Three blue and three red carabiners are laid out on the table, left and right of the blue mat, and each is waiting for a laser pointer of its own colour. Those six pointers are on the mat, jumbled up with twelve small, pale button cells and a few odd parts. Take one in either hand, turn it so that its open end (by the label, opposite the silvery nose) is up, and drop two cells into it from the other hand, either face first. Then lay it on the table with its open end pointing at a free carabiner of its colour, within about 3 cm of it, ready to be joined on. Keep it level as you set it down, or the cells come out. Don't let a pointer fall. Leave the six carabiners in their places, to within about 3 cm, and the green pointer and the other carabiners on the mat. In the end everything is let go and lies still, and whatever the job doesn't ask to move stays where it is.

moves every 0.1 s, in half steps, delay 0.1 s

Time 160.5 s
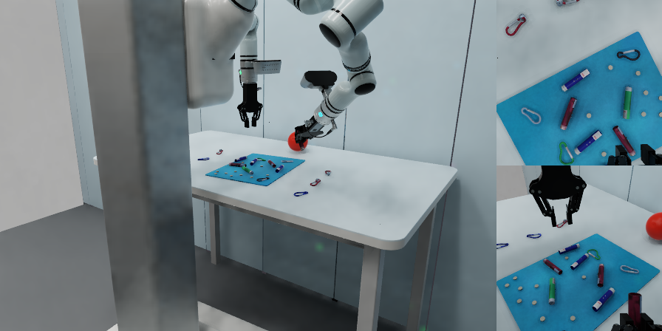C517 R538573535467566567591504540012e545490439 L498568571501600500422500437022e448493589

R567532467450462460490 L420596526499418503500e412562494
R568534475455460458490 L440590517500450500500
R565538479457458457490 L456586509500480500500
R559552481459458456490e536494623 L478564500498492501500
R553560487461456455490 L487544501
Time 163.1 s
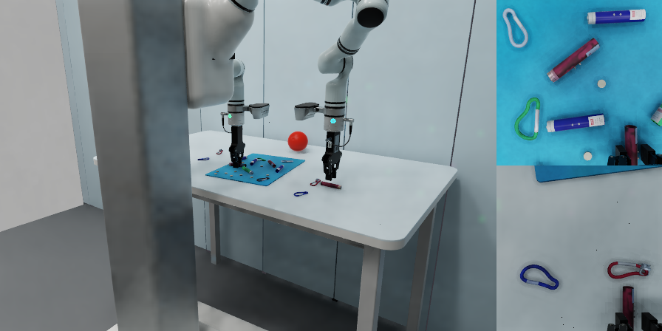C517 R560597520500600500561500579022e568480478 L488602573500600499460499408022e438505584

R501498504
R501498504
R501498504
R501498504
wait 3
R484484509500498500494 L500500500500500500478
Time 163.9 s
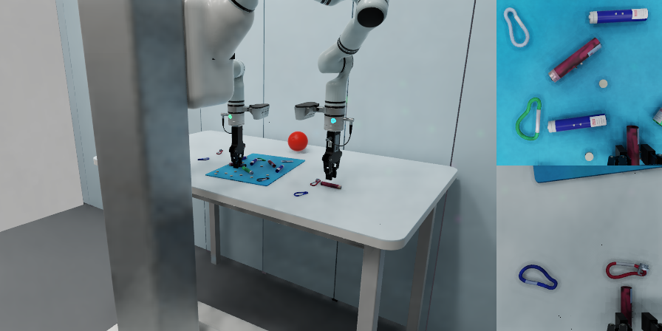C517 R560597520500600500561500579022e568480479 L488603573500600499460499408022e438505585

R469466519500496500494 L500500500500500500478
R437464542500484500495 L500474500500504496489
R416472553500476500500 L500450500501508491489
R394484564503468501500 L499446507497524471489
R391492563502466499500 L497450510492538454490e366482553
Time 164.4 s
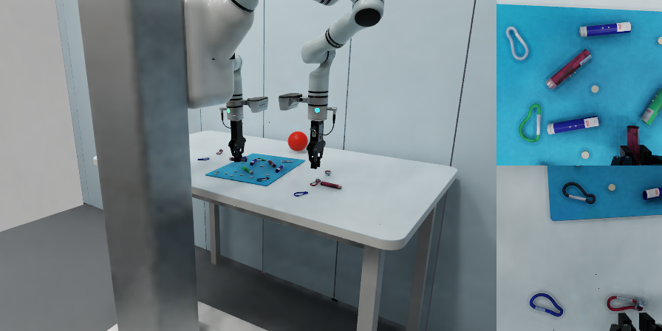C517 R549590527500600500555500583016e568479486 L489597572503600499456501410012e435504587

R388504564501468502500e457548582 L485458517487534451490e347474542
R386510565501468502500e444552581 L485460517481530452490
R402524552501478502500 L489460515473518453490
R416530544501486502500 L488464513467508459490
R453520523498492501500 L492478518478500477490
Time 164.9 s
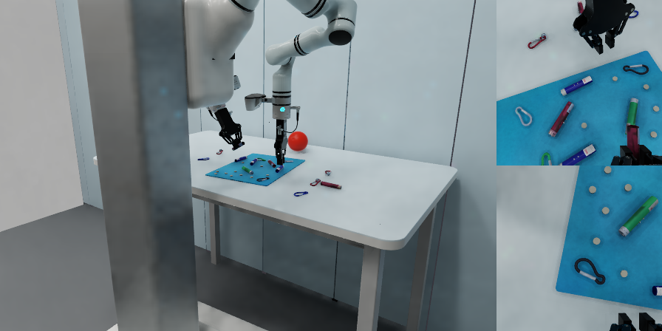C517 R523593543500600500532500595016e557490505 L489584571546584473430516430012e400498595

R474518510 L496472512473488474490e451522459
R487526505 L500460504462488459490e451548431
R488518503 L490464502452472461490
R491506499 L497460497452462461490
R497502499 L497462499460458460490
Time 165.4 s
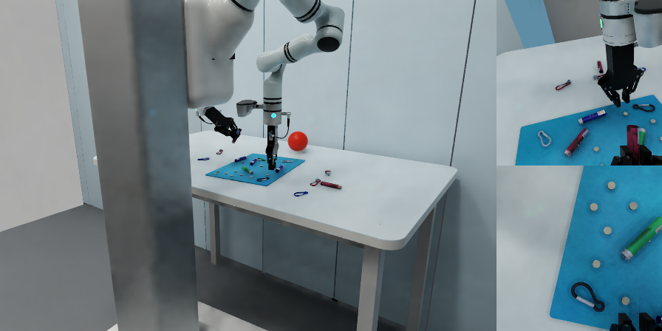C517 R517597546500600500529500596016e551493510 L489575575574554460444516419012e388504582

L494464500464454463490
Re498510490 L494464502469452461490
Re498510490 L496464506474452461490
R499502496 L496466506478456466490
L497466508484460470490
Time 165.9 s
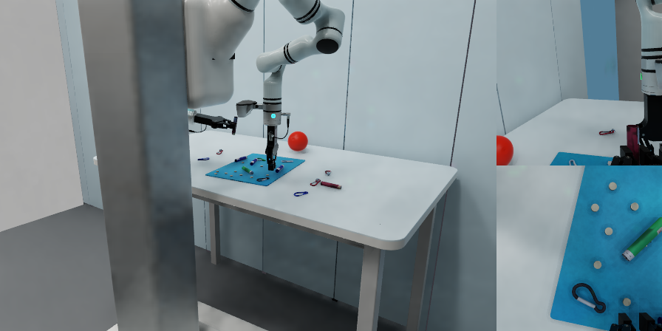C517 R517597545500600500529501596016e551495509 L488566576598515486485506401012e386515557

L496474506489472478490
L497482503493482483490
L498490505497490493490
L500496500
hold
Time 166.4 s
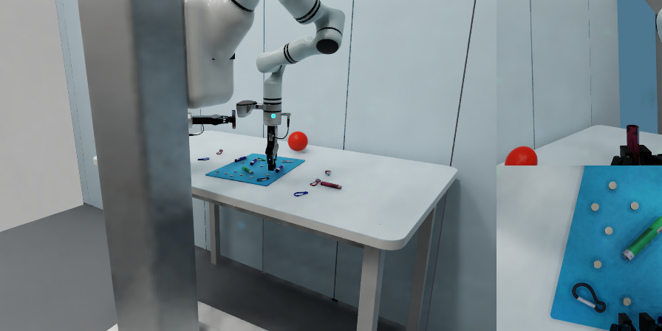C517 R517597545500600500529500596015e550495509 L487561578600500504504500400012e390518546

hold
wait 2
R493514503
R486528508
R485528506
R490522502
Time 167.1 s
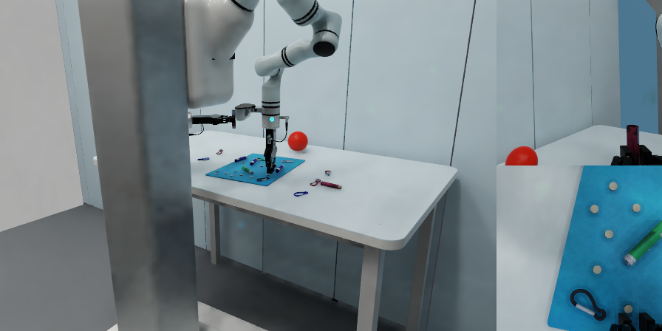C517 R516600546500600500529500596015e549497510 L487561577600500504504500400012e390518546

R496516500
R500514500
R500508500
hold
hold
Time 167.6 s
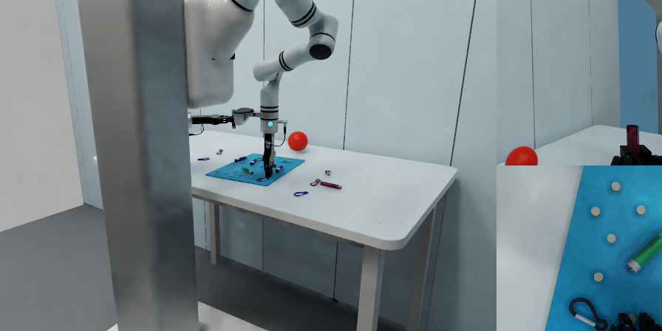C517 R515603547500600500529500596015e547498510 L487561577600500504504500400012e390518546

hold
R501502497500502500486
R499502498500502500486
R499500498500500500493
R500500500502500499493
R500500500502500499493
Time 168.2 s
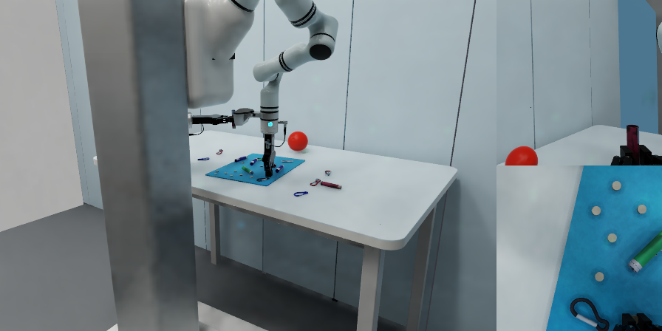C517 R515604546500600500530500595008e547498510 L487561577600500504504500400012e390518546

R499472503
R498444505
R496410523
R494390533
R487384548
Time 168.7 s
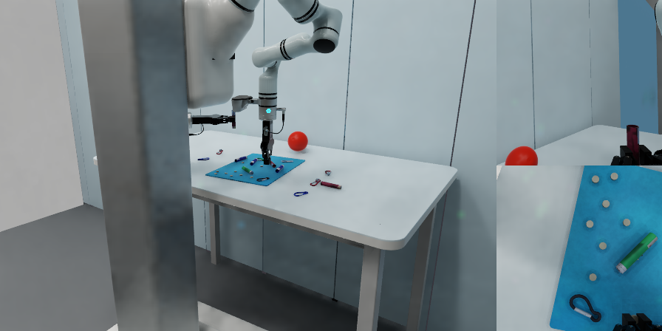C517 R513590548499600500531501595008e549493513 L487561577600500504504500400012e390518546

R484388552
R474394560e475452555
R468398565e463454558
R451410567
R441416569
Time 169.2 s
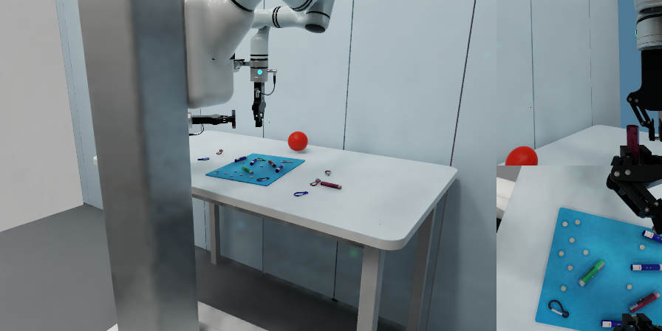C517 R506563563499600500531500595008e544480526 L487561577600500504504500400012e390518546

R434438561
R430458552
R444480531
R458494519
R480500508
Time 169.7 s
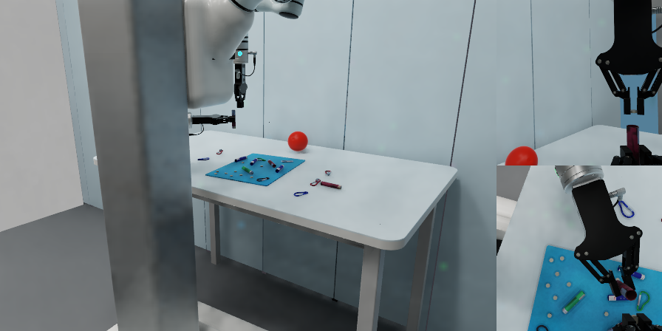C517 R492551575500600500530500595008e529471538 L487561577600500504504500400012e390518546

R493500503
hold
hold
R491508506
R481516507
R487510505
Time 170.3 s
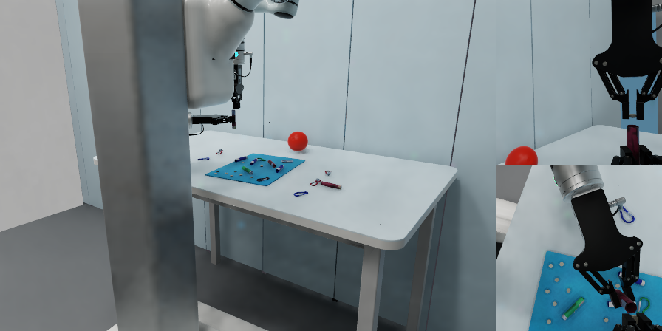C517 R488553577500600500530500595008e526471539 L487561577600500504504500400012e390518546

R496502501
hold
hold
R501500502500500500514
R501500502500500500508
R500500500500500500505
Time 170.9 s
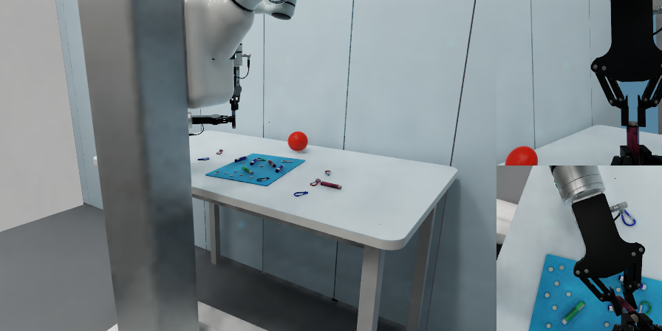C517 R487553577500600500530500595010e524472539 L487561577600500504504500400012e390518546

hold
hold
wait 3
R524504484
R545508467
R545538435
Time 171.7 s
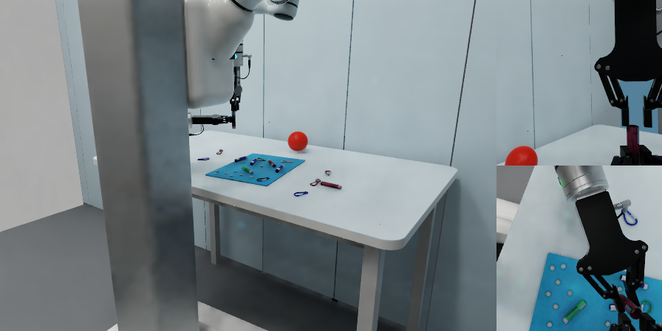C517 R489554575499600500529500596016e527473538 L487561577600501504504500400012e390518546

R527566412
R499586406
R485594413
R471602423
R468606431
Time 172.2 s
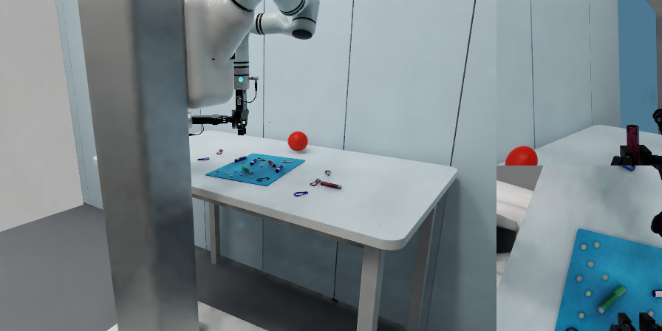C517 R493570556501600501530499595016e537485529 L487561577600500504504500400012e390518546

R471600449
R474594463
R486570482
R492546490
R497522497
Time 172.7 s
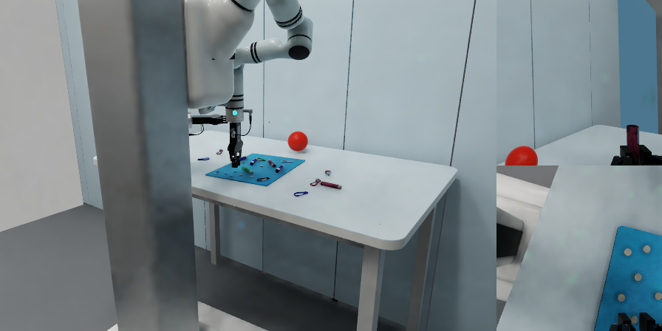C517 R488595545500600500529500596016e533499521 L487561577600500504504500400012e390518546

R499508496
hold
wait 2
R492514501
R484528504
R484528502
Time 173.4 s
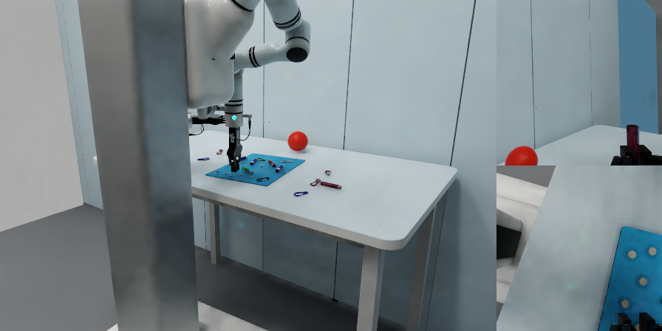C517 R487599545500600500530500595016e531500521 L487561577600500504504500400012e390518546

R491522499
R496516500
R497512499
R499506498
hold
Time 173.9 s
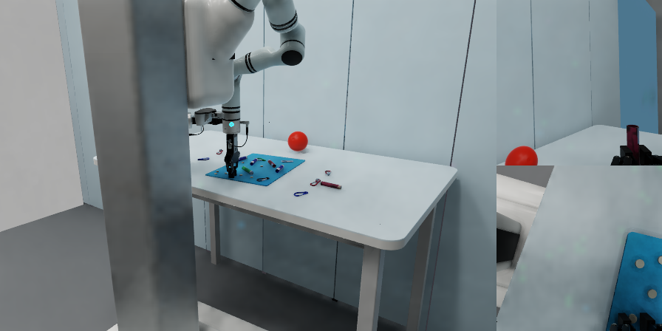C517 R485603546500600500530500595016e528502520 L487561577600500504504500400012e390518546

hold
hold
R499502498500500500485
R499502498500500500485
R499500498500500500493
R500500500500500500493
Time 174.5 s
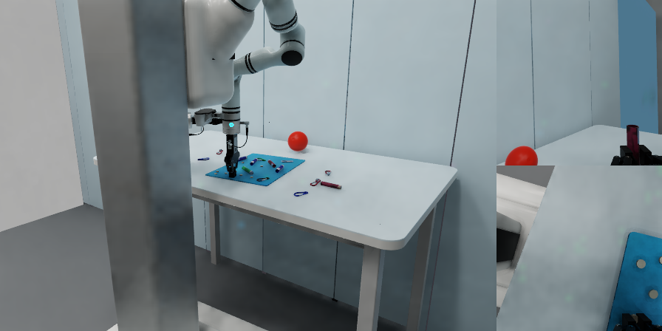C517 R485604545500600500530500596008e529502521 L487561577600500504504500400012e390518546

R500500500500500500493
R504468505
R507434508
R521400526
R533382541
R544378558
R547382565
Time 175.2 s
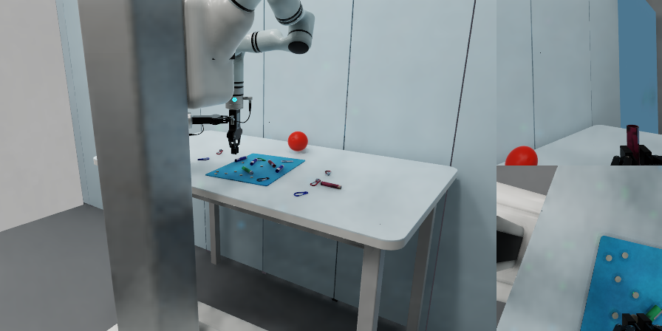C517 R488582551498600500530501595008e534493525 L487561577600500504504500400012e390518546

R543386575
R537390582
R512408584
R490424582
R470458555
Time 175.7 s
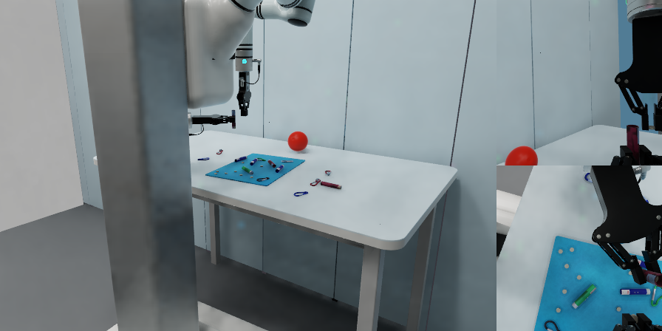C517 R495556571499600500530500595008e534476534 L487561577600500504504500400012e390518546

R462486530
R473498509
R488498503
hold
hold
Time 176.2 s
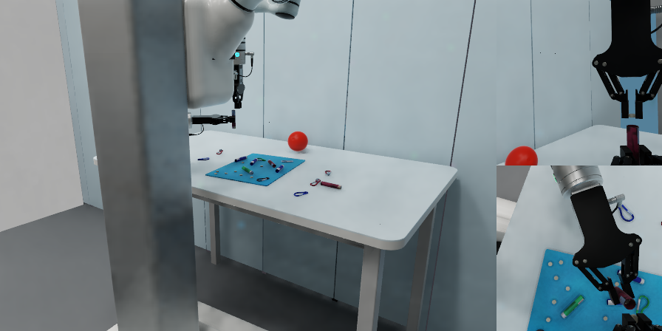C517 R490552576500600500530500595008e527471538 L487561577600500504504500400012e390518546

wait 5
R490506502
R479512506
R484510504
R496504501
hold
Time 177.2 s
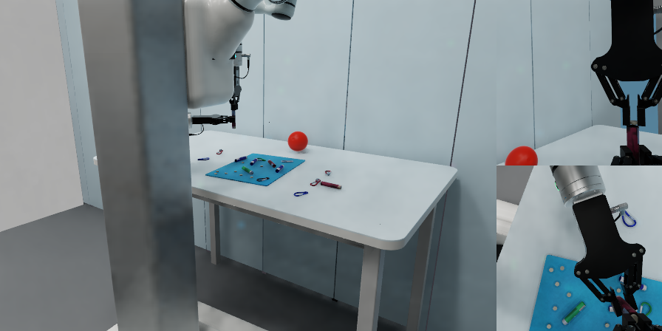C517 R487553577499600500530500596008e524472539 L487561577600500504504500400012e390518546

hold
R501502502500500500514
R501502502500500500510
R501500502500500500507
hold
hold
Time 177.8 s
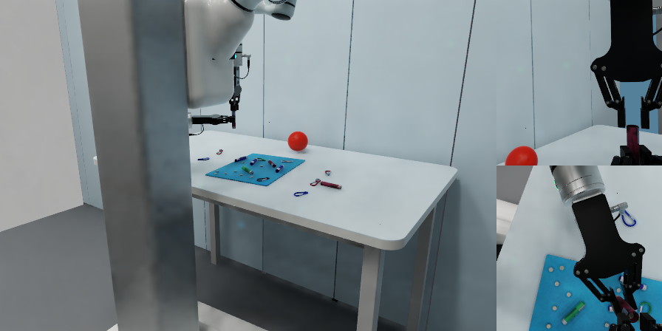C517 R487554577499600500530500596017e524472539 L487561577600500504504500400012e390518546

hold
R500498500
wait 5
R527498491500498500505 L483504517500508511490
R554500485500498500505 L467508535500516522490
R590522477499464498500 L455518555507526538490
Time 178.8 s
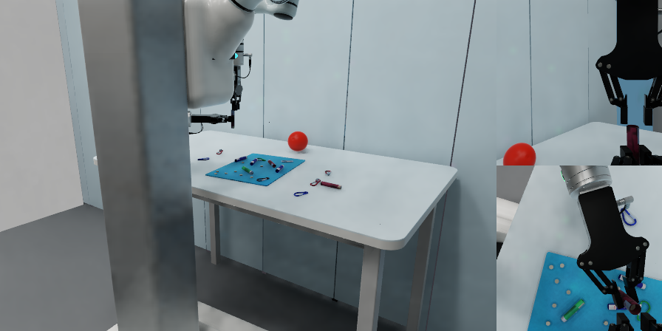C517 R490553576499600500528500596020e527472538 L485561580600505500500498400012e387516550

R604540476500428500500 L453524560508534548490
R599552478500418500500 L453526566514536552490
R588558482500416500500 L459530564517536554490
R573566484500414500500 L461528565519530553490
R569570485500414500500 L465528568523526553490
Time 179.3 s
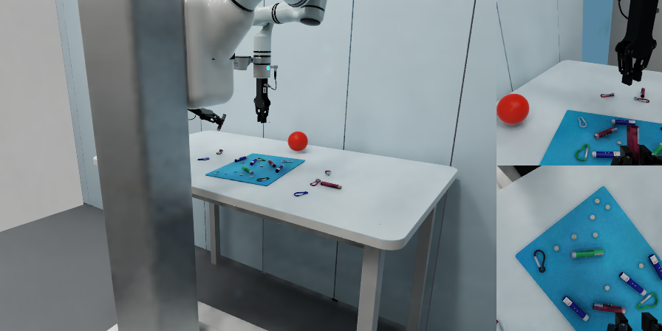C517 R512565571500600500456500590022e543477528 L474568594585547475473497404012e378501577

R564584487498414501500 L465532568526522554490
R562594488500416500500 L468532571527516556490
R542596487500448500500 L468534571529508555490
R526594490498478501500 L473534573530502555490
R508570493499492503500 L473540573527496556490
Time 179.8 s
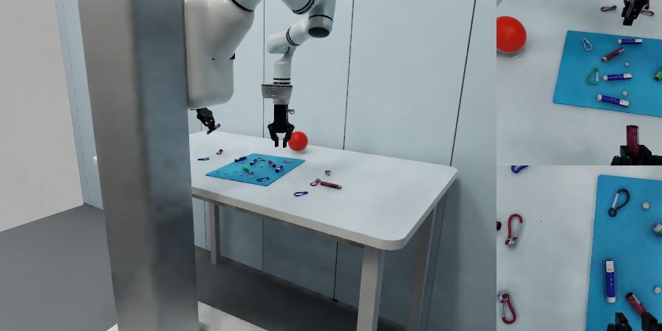C517 R526584569501600500410501543022e547484522 L465577608551583477463497407012e385483598

R500548494 L478542575526494554490e600488540
R497524497 L481556572523490551490e615520523
R499510496 L484572558517488549490
R499504498 L493568537509494529490
R499504498 L507560519503502507490
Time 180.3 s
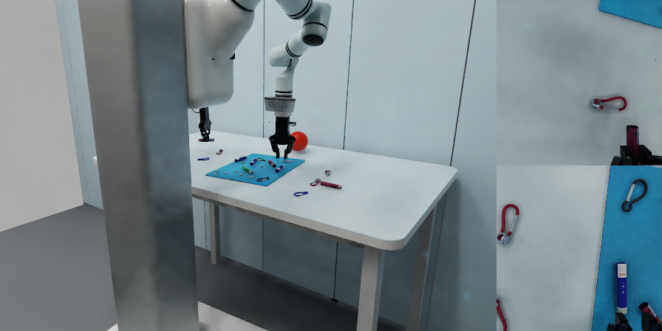C517 R527594568500600500408500539022e544489521 L456593627502600499476500403012e412482606

L499550507
L500536500
L504524499
L504518500
L506508498
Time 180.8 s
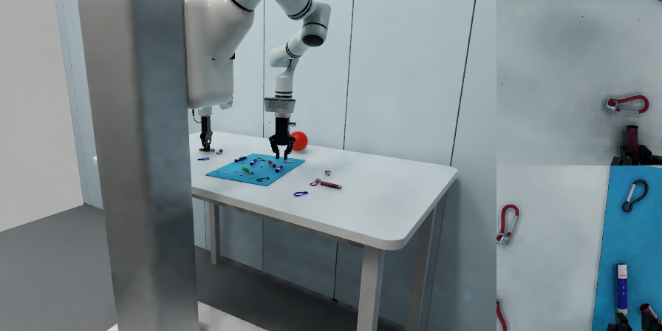C517 R527595568500600500408500539022e543490521 L456603630499600500475500403012e420489603

L504502499
hold
hold
hold
R495512483 L501500502500500500514
R489524466500498500500 L501500502500500500511
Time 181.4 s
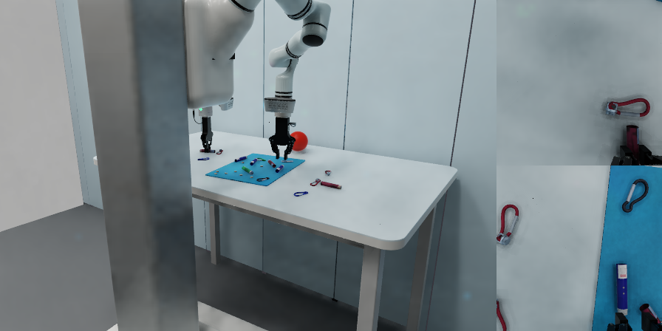C517 R527595567500600500408500539022e544490521 L456604629500600500475500403013e421489603

R489528466 L502480499500500500508
R493526477 L502462499
R496522489 L496462506
R495520493 L492470507
R499514496 L495484504
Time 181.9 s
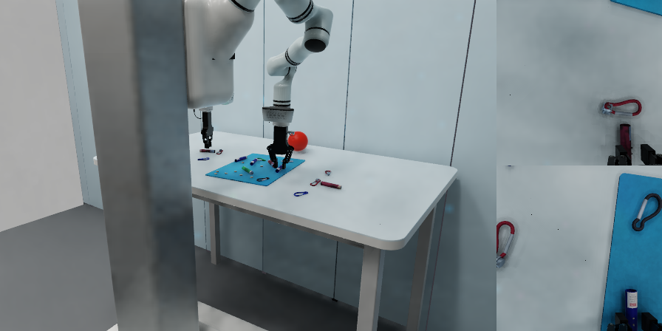C517 R525601562500600500408500539022e544494518 L457598629500600499476500403022e418486605

R499510496 L495494504
R498504501
hold
hold
hold
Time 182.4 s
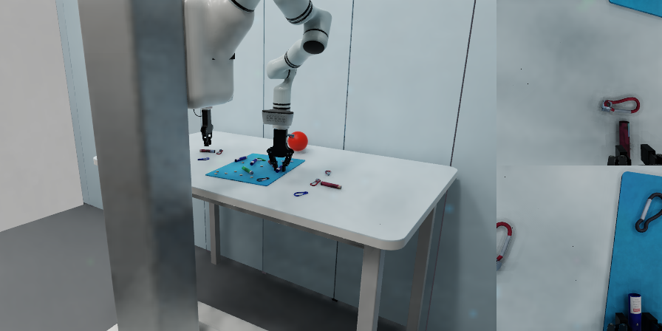C517 R525603561500600500408500539022e544495517 L457596629500600500476500403022e417484605

R498500501500500500479 L507484475500506500493
R500500500500500500478 L515468451500514500493
R501472502504504500489 L528468413500544500500
R501446502510508503489 L532474390501566502500
R506440500526528511489 L542482373500582500500
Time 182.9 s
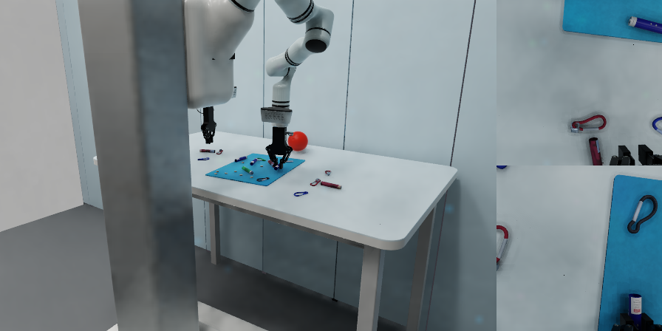C517 R524600561499600502409498541012e546494514 L461591615500600499455499411016e416481607

R509444496540548520490 L542488380502592499500
R512452487541554533490 L544496373499596498500e549524487
R510458483536554542490 L548500371499596498500e560534478
R512466480527556547490 L545506366500590500500
R506470478523556553490 L547510365500586500500
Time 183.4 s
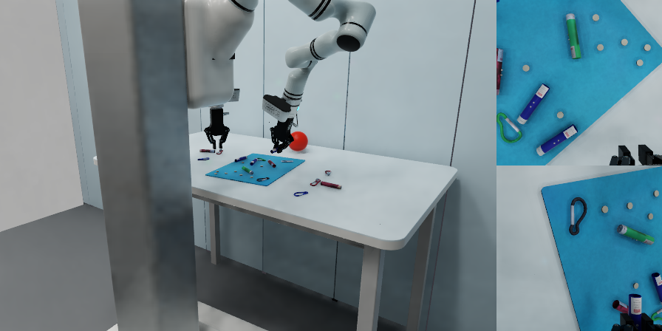C517 R523585563480590539439458567012e560494485 L471589583500600500403500474016e427484604

R504470479519556559490e482506378 L544518377499562498500
R505472481515558565490e469510396 L538526390499540498500e561552441
R506476483510558569490 L523530428500520500500e532552451
R503476481507558572490 L512532454
R492476480507556577490 L504520483
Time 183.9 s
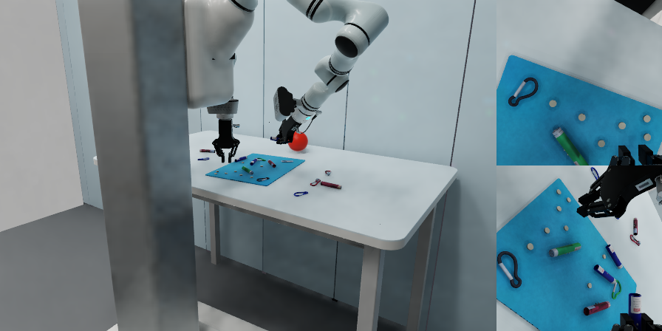C517 R523577561463567564498430572012e555497459 L479594558500600500401500515016e443493593

R483476479508552579490 L501506491
R484474483510548578490
R487472484511546577490
R490470485514542578490
R490468485516540578490
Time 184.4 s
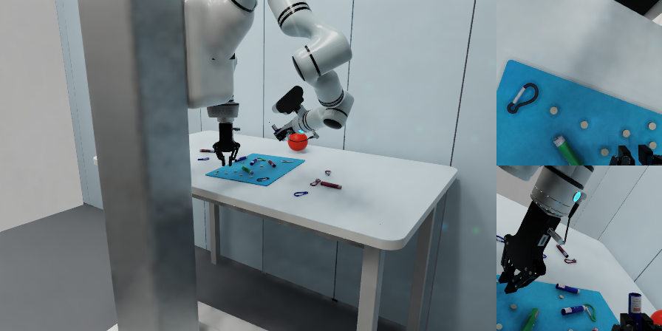C517 R522569556464530588575454547012e530509448 L480597557500600500401500515016e443495591

R490468485517534569490 Le492510497
R491468484516528562490 Le492510497
R495474487514518546490
R496482491509510529490
R499490496505506513490
